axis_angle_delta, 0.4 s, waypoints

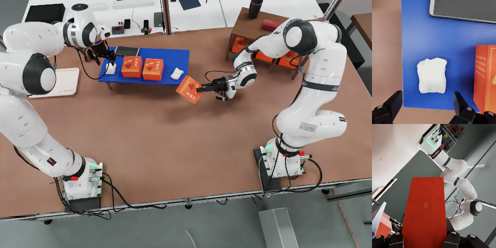R 344 -113 173, -24 95 19, -66 -30 69, 50. L 561 380 199, 0 3 -100, -15 -99 -3, 77. Camera -320 -10 1136, 43 -3 -90, -10 -99 -2

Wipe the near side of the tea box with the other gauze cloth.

right position: -0.2 0.1 0.2; rotation: 0.61 0.80 -0.02 1.5; gripper: 1.1
left position: 1.6 -0.5 -4.5; rotation: -0.89 -0.07 0.45 1.7; gripper: 7.8
